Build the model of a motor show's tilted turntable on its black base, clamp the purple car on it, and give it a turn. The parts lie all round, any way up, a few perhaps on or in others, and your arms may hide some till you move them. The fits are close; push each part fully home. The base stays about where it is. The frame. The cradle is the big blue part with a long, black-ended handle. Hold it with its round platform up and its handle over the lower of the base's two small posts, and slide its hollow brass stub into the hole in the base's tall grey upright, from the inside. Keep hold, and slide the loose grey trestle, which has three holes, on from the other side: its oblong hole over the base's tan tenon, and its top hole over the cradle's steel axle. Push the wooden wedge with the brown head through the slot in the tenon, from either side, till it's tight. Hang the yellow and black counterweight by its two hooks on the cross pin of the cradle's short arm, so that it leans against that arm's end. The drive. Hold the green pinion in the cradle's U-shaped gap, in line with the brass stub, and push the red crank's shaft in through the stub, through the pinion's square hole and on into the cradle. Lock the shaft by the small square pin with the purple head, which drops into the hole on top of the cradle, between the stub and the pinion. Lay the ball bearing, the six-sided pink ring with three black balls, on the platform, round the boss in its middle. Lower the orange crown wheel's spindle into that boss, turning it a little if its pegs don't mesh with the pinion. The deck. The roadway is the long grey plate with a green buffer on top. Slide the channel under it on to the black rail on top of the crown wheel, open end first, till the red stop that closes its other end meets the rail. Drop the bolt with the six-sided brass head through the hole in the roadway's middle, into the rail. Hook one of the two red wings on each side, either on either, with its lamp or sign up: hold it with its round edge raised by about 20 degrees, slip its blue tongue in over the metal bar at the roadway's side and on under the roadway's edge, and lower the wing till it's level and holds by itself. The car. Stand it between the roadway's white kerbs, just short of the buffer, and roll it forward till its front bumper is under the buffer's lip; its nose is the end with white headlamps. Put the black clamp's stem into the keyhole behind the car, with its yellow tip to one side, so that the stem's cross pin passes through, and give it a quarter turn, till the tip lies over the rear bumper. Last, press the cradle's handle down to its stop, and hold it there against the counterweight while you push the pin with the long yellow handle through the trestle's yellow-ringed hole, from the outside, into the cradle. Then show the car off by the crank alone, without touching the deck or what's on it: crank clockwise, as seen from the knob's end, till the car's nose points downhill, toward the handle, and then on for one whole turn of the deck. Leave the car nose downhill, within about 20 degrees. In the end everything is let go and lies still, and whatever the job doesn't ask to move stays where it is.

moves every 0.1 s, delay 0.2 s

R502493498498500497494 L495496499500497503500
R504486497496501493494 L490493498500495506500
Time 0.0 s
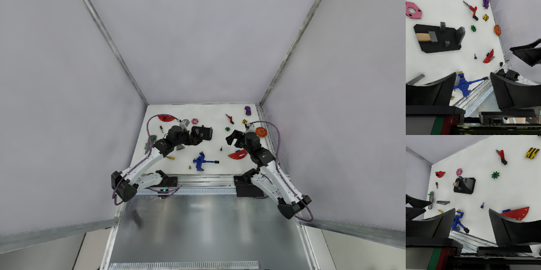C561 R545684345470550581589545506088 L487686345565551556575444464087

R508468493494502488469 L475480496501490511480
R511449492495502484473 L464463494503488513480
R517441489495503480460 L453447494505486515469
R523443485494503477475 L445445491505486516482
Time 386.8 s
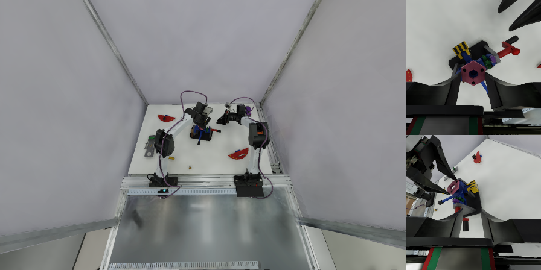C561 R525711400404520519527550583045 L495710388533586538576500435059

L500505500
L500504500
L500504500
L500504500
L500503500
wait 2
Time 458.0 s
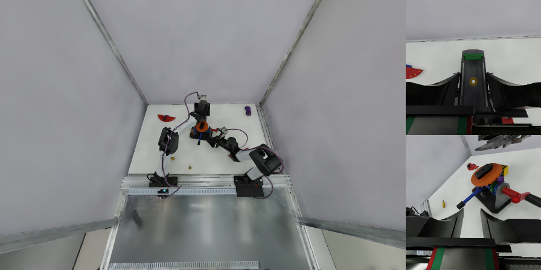C561 R507711359425514564563544564042 L496702421504547588600500495068

L501505500
L500505500
L500505500
L506498501500504501490
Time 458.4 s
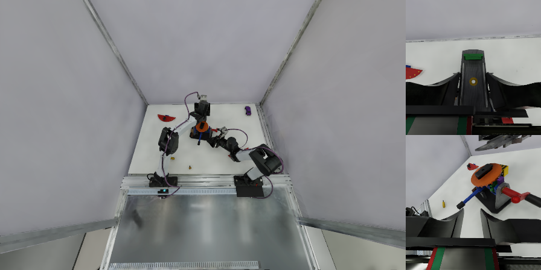C561 R507711359425514564563544564042 L496702421505547588600499495068

L511492503500508501490
L518489504501512501490
L521486505502513501490
L520488502501513502490
L514496499501510502490
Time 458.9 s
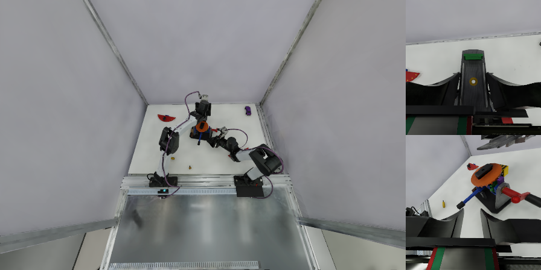C561 R507711359425514564563544564042 L499702422511548587599499488068

L509502497500508502490
L505505495500506502490
L503506495500504502490
L501508494500503501490
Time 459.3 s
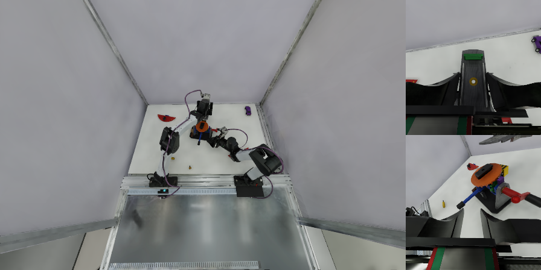C561 R507711359425514564563544564042 L503700423518547586598500480068

L500508493
L500506492
L500500494
L501493495503501500490
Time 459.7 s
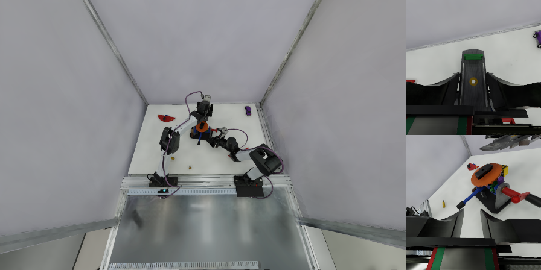C561 R507711359425514564563544564042 L503704421519549585598501478068

L502487497504501499490
L502486497504501499490
L501488496503501499490
L501488496503501500490
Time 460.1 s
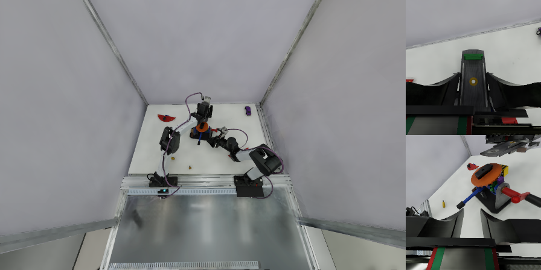C561 R507711359425514564563544564042 L503706421519549585598501478068

L501488496
L501484497503501499490
L501482499503500498490
L500486500503500498490
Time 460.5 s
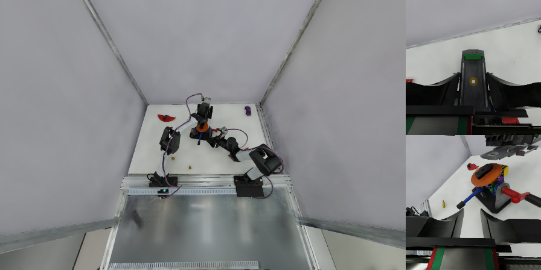C561 R507711359425514564563544564042 L503708420519550585597502477068

L499493501
hold
L499507500
L498509500
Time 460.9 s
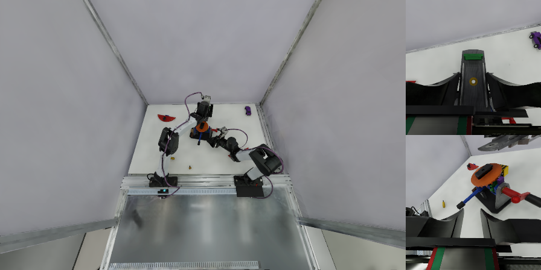C561 R507711359425514564563544564042 L503701420521545587597500477068

L499508500
L499508500
L499507500
L499507500
L499507500
L499507500
L499508499
L499510498
L498513497
L499512497
L500508498500500500490
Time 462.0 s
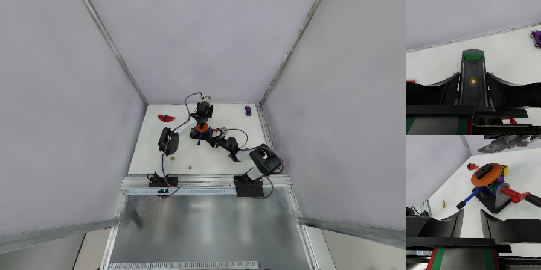C561 R507711359425514564563544564042 L503703420520547586597501477068

L501503499
L501498498
L501497496503500499490
L502493497503500499490
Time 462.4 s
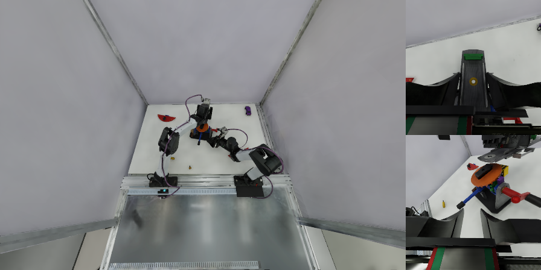C561 R507711359425514564563544564042 L502708418519550585597502477068

L503486499504500498490
L504480501505500497490
L504480502505500497490
L503480501505500497490
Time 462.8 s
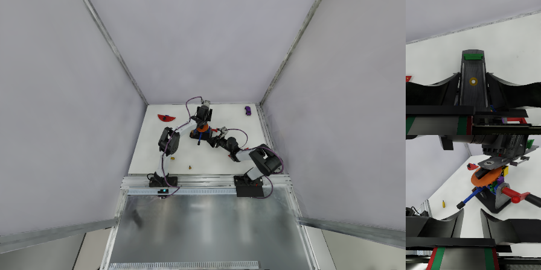C561 R507711359425514564563544564042 L501712417519551584597503476068

L503481501504500497490
L503482501504500498490
L502484501504500498490
L502488501503499499490
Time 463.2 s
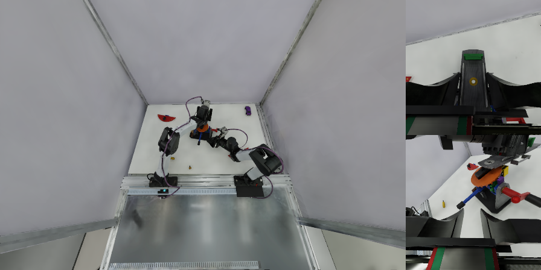C561 R507711359425514564563544564042 L501711417519550584597502476068

L500494501
hold
L499504500
L499503500
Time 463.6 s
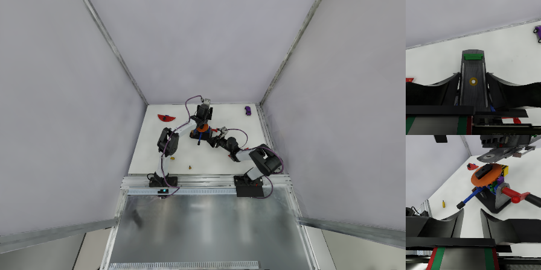C561 R507711359425514564563544564042 L502706417520546586597501477068

L500503500
L500503500
L500503500
L500503500
L500503500
L500503500
L500503500
L500502499
L499502497
L499502496
L499502495
L498502494
L498502493
L498502492
L497501492
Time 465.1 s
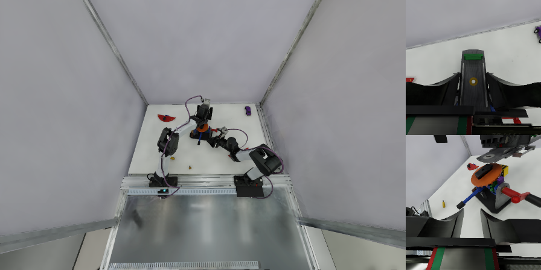C561 R507711359425514564563544564042 L502706417520546586597502477068

L498498493
L498496495
L498494496
L498493496
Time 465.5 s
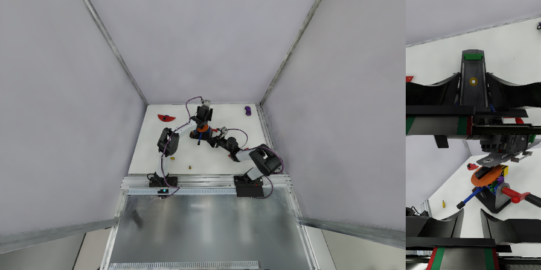C561 R507711359425514564563544564042 L502709416519548586597503477068

L498494496
L499493497
L500495499
L501498500
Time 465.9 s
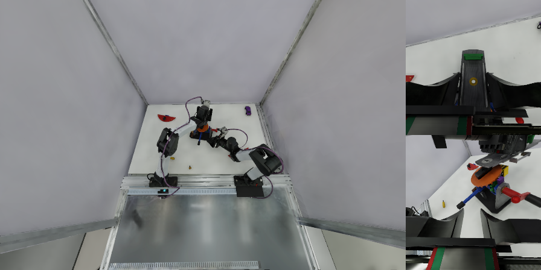C561 R507711359425514564563544564042 L501708415519548586597503477068

hold
L501502501
L501502501
hold
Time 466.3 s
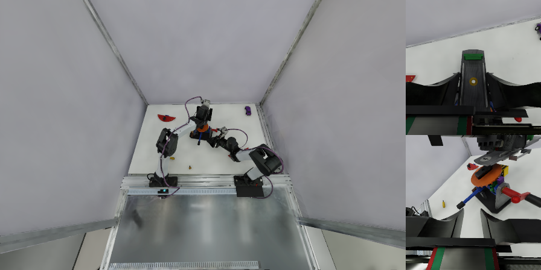C561 R507711359425514564563544564042 L501707414519547586597503477068

hold
hold
L500502500
L500503500
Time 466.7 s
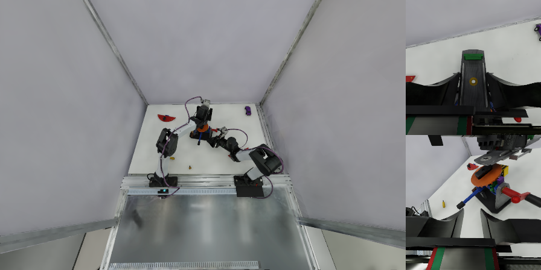C561 R507711359425514564563544564042 L501706415519547586597502477068

L500502500
L499503496
L499503492
L497503489
L497498487
L497490488
L497492484
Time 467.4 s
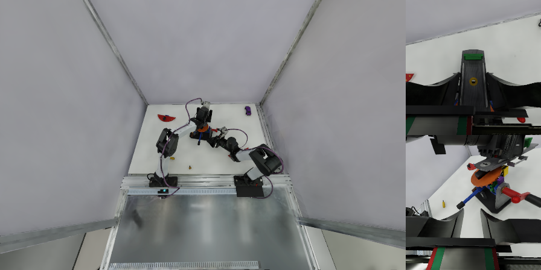C561 R507711359425514564563544564042 L501710413519548586597503477068

L498494482
L497497479497502501490
L497500478496502502490
L496504477495502503490
